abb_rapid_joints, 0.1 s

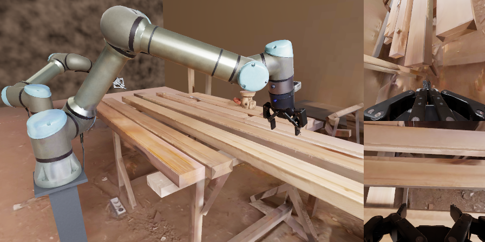R joints 47 -51 69 -124 -79 136, 715 -713 148, 33 -4 -94, 4 -100 5, 88. L joints 134 -21 41 -126 -137 -49, 694 891 38, 63 -39 -67, -75 -10 -65, 1. Camera -16 -1124 463, 52 78 -34, 83 -56 0
T_ROB_R: MoveAbsJ [47.1,-51.2,69.2,-123.7,-78.5,136.3], vmax, fine, tool0;
T_ROB_R: g_MoveTo 87.6;
T_ROB_L: MoveAbsJ [134.0,-21.3,41.1,-125.9,-136.5,-49.1], vmax, fine, tool0;
T_ROB_L: g_MoveTo 0.5;

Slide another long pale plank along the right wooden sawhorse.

T_ROB_R: MoveAbsJ [48.0,-51.4,68.9,-122.7,-79.8,139.0], vmax, fine, tool0;
T_ROB_R: g_MoveTo 87.4;
T_ROB_L: g_MoveTo 0.0;
